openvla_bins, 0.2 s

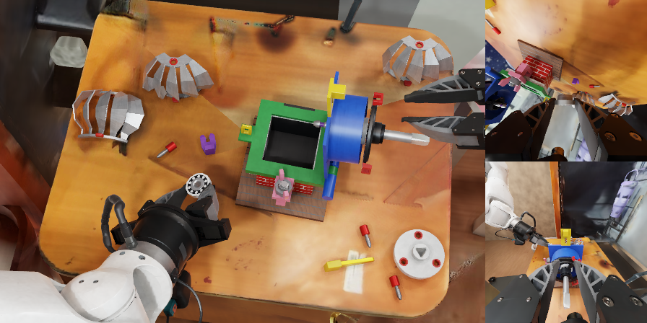R 200 -55 772, -90 -2 43, 20 -90 38, 27. L -60 36 872, 27 -49 83, -93 9 36, 32. Camera 924, 0 -39 -92

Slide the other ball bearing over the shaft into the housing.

131 131 134 126 135 125 86 132 124 123 123 136 123 69
